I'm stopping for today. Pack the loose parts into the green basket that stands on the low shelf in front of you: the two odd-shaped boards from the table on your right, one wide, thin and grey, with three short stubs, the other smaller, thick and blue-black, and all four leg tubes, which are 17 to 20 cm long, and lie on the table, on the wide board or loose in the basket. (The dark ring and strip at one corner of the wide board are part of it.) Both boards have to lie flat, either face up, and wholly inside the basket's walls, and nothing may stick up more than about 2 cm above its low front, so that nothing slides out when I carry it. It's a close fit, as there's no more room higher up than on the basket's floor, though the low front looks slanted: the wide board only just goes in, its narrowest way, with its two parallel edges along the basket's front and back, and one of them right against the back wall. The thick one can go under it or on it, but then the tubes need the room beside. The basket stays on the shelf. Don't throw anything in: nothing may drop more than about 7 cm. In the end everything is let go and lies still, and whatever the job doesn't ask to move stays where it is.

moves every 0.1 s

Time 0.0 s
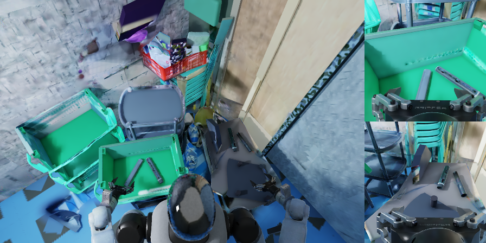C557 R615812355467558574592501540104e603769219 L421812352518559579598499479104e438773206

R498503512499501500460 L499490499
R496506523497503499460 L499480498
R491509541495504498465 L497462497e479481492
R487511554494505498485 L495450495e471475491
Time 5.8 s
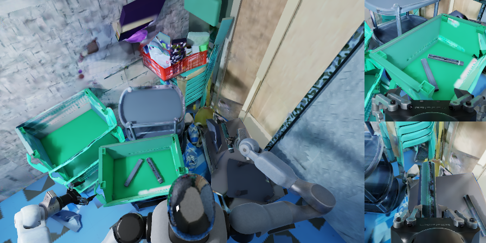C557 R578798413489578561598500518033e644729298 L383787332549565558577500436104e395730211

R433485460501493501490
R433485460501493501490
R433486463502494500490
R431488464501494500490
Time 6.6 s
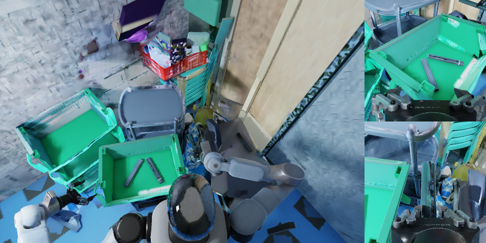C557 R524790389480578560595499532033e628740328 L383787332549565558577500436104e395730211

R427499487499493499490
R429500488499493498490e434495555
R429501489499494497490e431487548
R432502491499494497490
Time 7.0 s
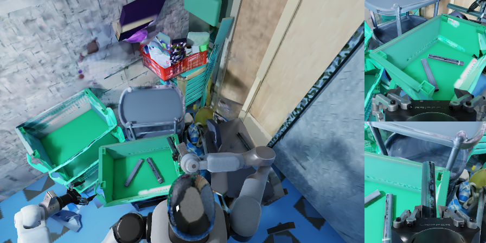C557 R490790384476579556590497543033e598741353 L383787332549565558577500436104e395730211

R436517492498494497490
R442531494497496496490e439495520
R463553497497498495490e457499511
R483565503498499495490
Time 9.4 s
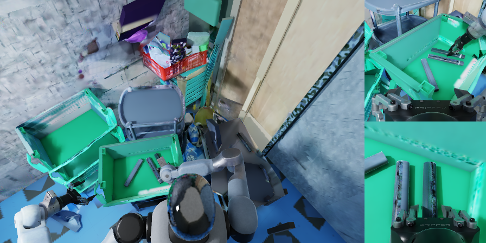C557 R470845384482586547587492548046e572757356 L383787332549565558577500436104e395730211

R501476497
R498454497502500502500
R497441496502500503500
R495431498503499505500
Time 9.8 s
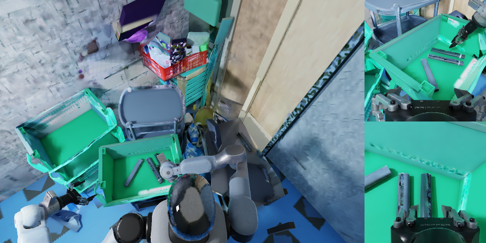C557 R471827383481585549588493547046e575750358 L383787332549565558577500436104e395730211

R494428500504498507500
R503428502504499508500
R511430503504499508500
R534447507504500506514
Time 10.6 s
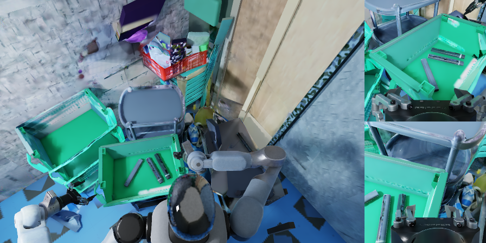C557 R497793389470577556589500547060e610732348 L383787332549565558577500436104e395730211

R568505508500501500500
R568507511
R567510513
R567514516500502500500
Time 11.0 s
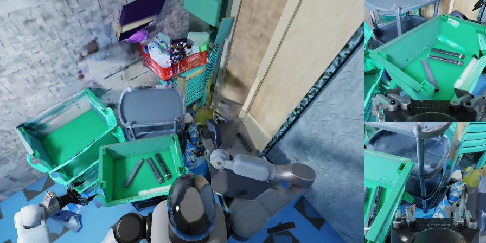C557 R528795394470577557589500546060e635728321 L383787332549565558577500436104e395730211

R567517519
R567522521498502499500
R566524524497502498500
R565525527498502498500
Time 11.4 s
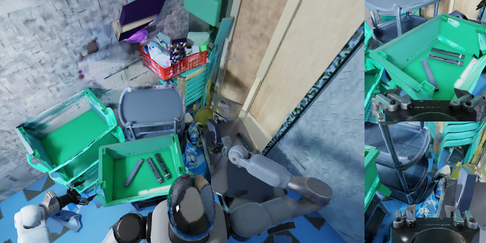C557 R553803403471578556589500546060e643726303 L383787332549565558577500436104e395730211

R566526528498502499500
R567528527497503499500
R567527528498503498500
R566527528498502498500
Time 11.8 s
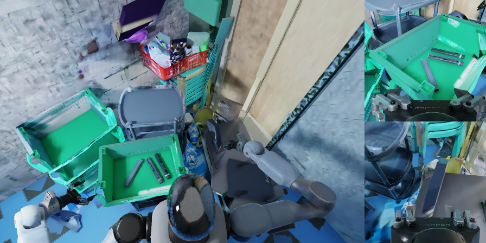C557 R578813413472579554589501545060e644725299 L383787332549565558577500436104e395730211

R567527527498502498500
R568527528498503498500
R566527527498502499500
R566527528498502498500e494513516
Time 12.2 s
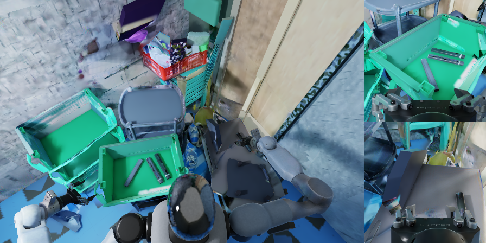C557 R603822423474581552590501544060e643727303 L383787332549565558577500436104e395730211

R569527527498503498500e492516520
R557531525497502498500
R551537522496502497500
R528539515496502497500
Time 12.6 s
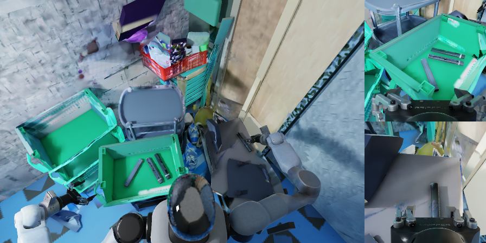C557 R623835432476584550591501542060e638733313 L383787332549565558577500436104e395730211

R516540508496502497500
R504532503496500498500
R501524501497500498500
R503512500
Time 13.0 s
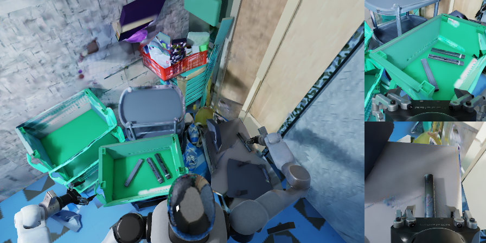C557 R625845434479586546591500542060e634737320 L383787332549565558577500436104e395730211

R501506499
R500502500
hold
R499502499
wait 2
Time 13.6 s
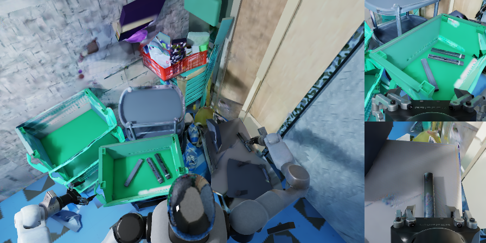C557 R625846434479586546591500541060e633738321 L383787332549565558577500436104e395730211

hold
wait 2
R498509503
R497518505
R497525506
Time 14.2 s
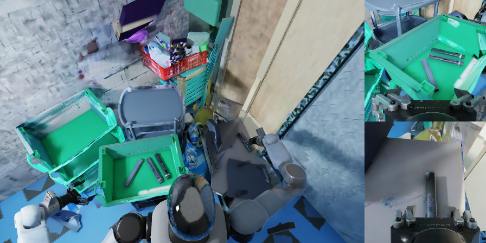C557 R624851436479586546591500542060e631740323 L383787332549565558577500436104e395730211

R500526506
R501521505
R502516504
R503507502500500500460
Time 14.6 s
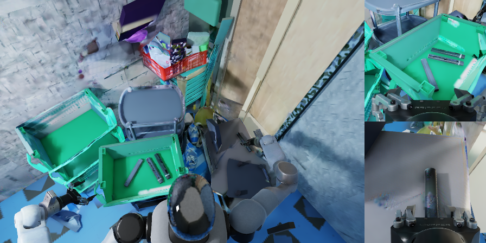C557 R623858438479586546591500542060e627745327 L383787332549565558577500436104e395730211

R502502500500500500460
R502500500500500500460
R502500500500500500470
R502500500500500500475
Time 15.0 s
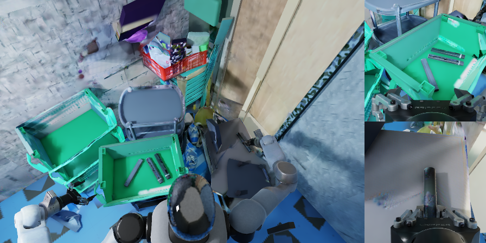C557 R623859438479586546591500542026e627745327 L383787332549565558577500436104e395730211

R501500500500500500475
R500500500500500500475
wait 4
R500487497
R500475494501499501490
R501453491503499502490
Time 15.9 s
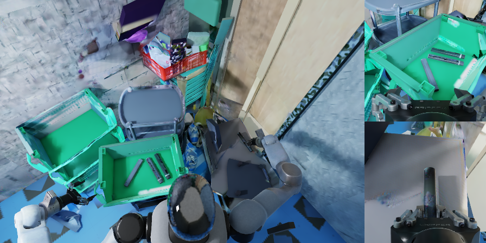C557 R624852435478586546590500543026e631741323 L383787332549565558577500436104e395730211

R499441486504498502490
R496430485505497503490
R492428484504497503490
R485428482505497503490
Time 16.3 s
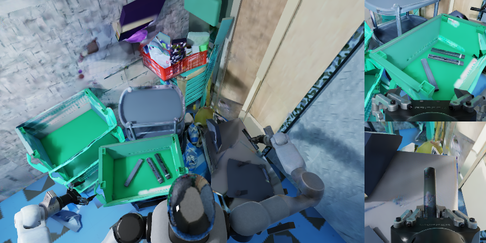C557 R625826428475583550590500544026e641729307 L383787332549565558577500436104e395730211

R479429480505497503490e517484456
R464440476504496503490e512489459
R451447474504495503490
R437465470502494502490
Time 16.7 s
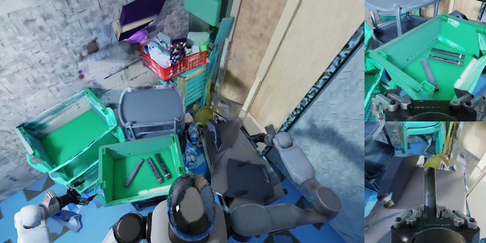C557 R612804418471580553588500548026e646724292 L383787332549565558577500436104e395730211

R431474472503494501490
R427483471502494501490
R428486470501494501490
R428487471501494501490
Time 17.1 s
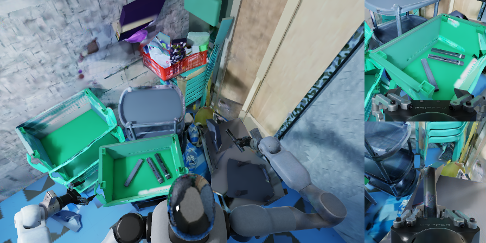C557 R585798408467578553585500553026e646722288 L383787332549565558577500436104e395730211

R429486471501495501490
R429487470501495501490
R428486470501494500490
R429487471501494500490
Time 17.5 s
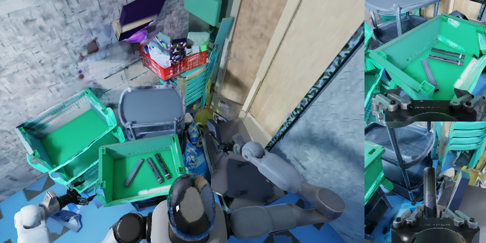C557 R557793398463577552582500558026e645720294 L383787332549565558577500436104e395730211

R429489471501494501490
R429492472500494501490
R429493472499493500490
R429495473499493500490
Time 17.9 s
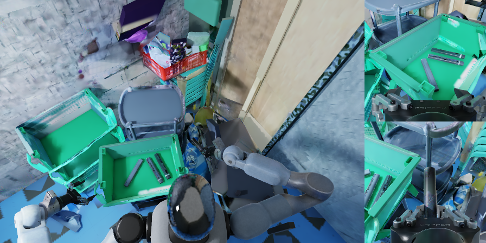C557 R528790388459578548577501563026e639719312 L383787332549565558577500436104e395730211

R430497475499493500490
R430499475498493500490
R431499477498494500490
R432499478498494500490
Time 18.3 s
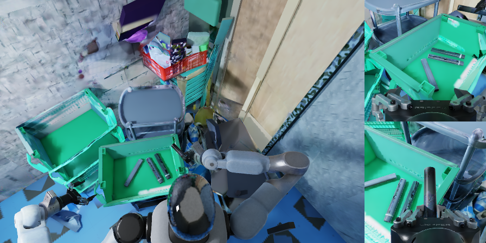C557 R500790379455579542571503570026e623718337 L383787332549565558577500436104e395730211

R432499479498494500490
R432501479498494500490
R432504479497494500490
R438520481496495499490
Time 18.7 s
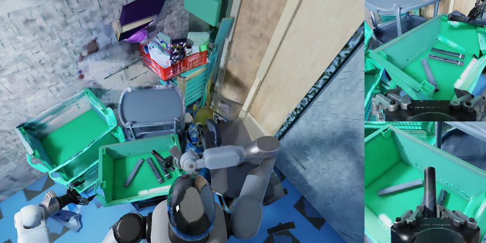C557 R471792370452580535565506576026e598720355 L383787332549565558577500436104e395730211

R444533483496497499490
R459552485496498498490
R470562488496499498490
R479569490495500497490
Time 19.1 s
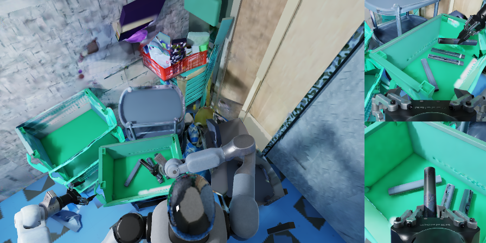C557 R456809364452582530562508578026e579730362 L383787332549565558577500436104e395730211

R481568490495500498490
R486560492495501498490e480545493
R489553493496501498490e484543491
R492541496497501499490
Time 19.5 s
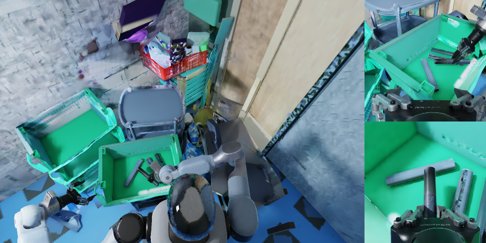C557 R448835360454585524562512577026e570747360 L383787332549565558577500436104e395730211

R497535499
R500527502
R501522500e500519493
R500511500500500499516e501514494
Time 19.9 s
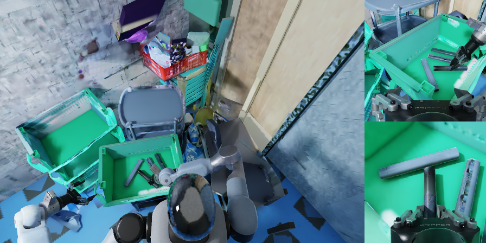C557 R448845360454586523562512577026e568754358 L383787332549565558577500436104e395730211

R500504500499500500516
R500500502500500500514
R501500502500501500505
hold
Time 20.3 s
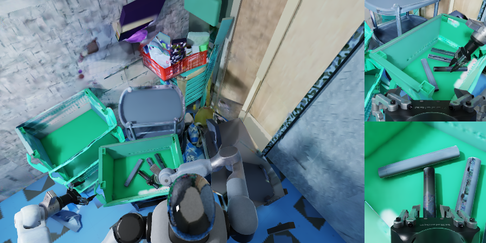C557 R448845360454586523562512577040e569755358 L383787332549565558577500436104e395730211

hold
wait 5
R501488499
R502475499
R506453500502498500510
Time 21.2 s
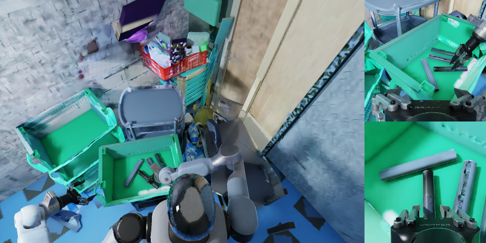C557 R449839360455586523563512576042e571752358 L383787332549565558577500436104e395730211

R511440501503497500510
R518432505504495500507
R524432507506494499500
R531433509507494499500
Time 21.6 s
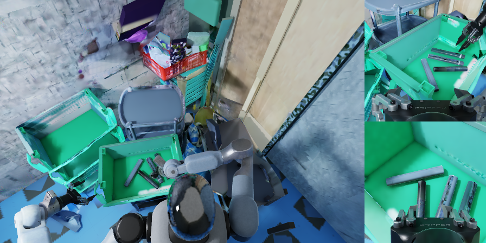C557 R459814363456586526559507580049e582737360 L383787332549565558577500436104e395730211

R533435506506493499500
R545447505505490500500
R553456502505488501500e567454473
R565476499503487500500e573442459
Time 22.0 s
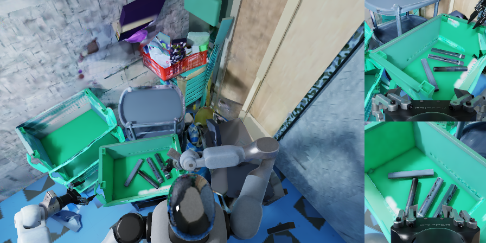C557 R478794364451584524547502588049e604720351 L383787332549565558577500436104e395730211

R569487496502486500500
R575498495501487499500
R573500494501486500500e560474431
R573502494500486500500
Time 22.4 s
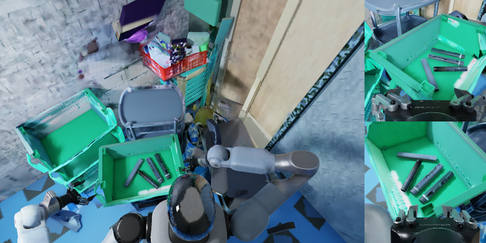C557 R503792362447583516529500596050e628704329 L383787332549565558577500436104e395730211

R573502495500487500500
R572504495500488499500
R571505495500489498500
R570508494500489497500
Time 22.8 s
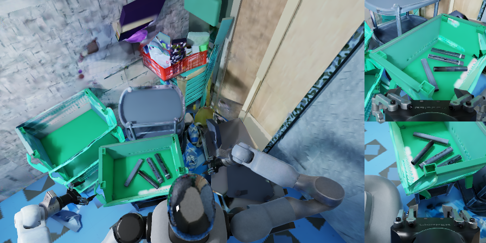C557 R536794358446584504506499600050e643711298 L383787332549565558577500436104e395730211

R570510493501490496500
R570513491501491494500
R568515490502491493500
R567516489502491493500
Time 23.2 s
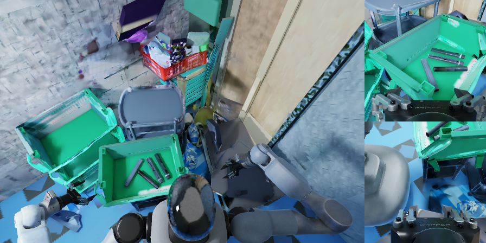C557 R565800352454589498491497600050e647721279 L383787332549565558577500436104e395730211

R567517488501491492500
R568517488502491492500
R568517488502491492500e498503471
R568518487501491492500e498494475
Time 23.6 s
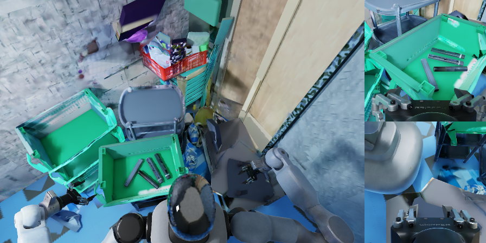C557 R592807347465594495475496597050e646727266 L383787332549565558577500436104e395730211

R570519485501491491500
R570519484501492492500
R569518485501491492500
R566524486502490491500e498484487
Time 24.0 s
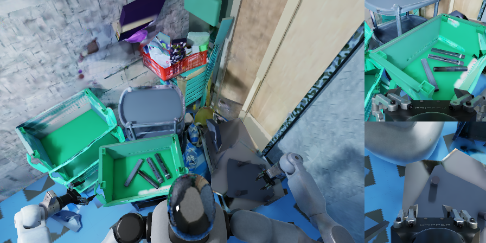C557 R620815340478597493461497592050e644726258 L383787332549565558577500436104e395730211

R563531484503490491500e499478490
R550541481502489492500
R538547481502490492500
R522544485501491494500
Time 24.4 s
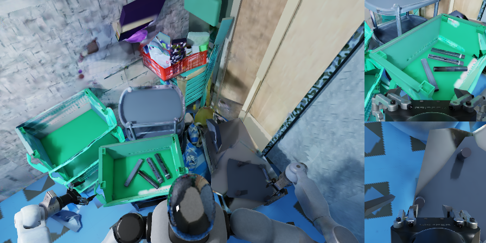C557 R638829336490599496448498585050e644721255 L383787332549565558577500436104e395730211

R514538486501493496500e501491506
R509528491501494497500e502491508
R508521491500496497500
R504511497
